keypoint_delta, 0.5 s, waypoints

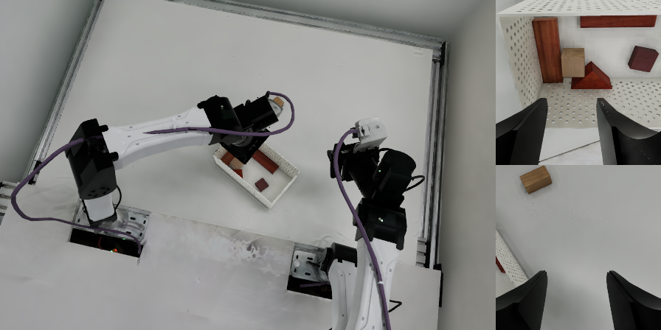R 227 793 256, -22 48 85, 97 1 24, 52. L -17 874 282, 19 95 23, 76 0 -65, 41. Camera 998, 0 96 27, 100 0 0

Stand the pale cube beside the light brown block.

R500500500500500500500500500 L499587499497500502504500497
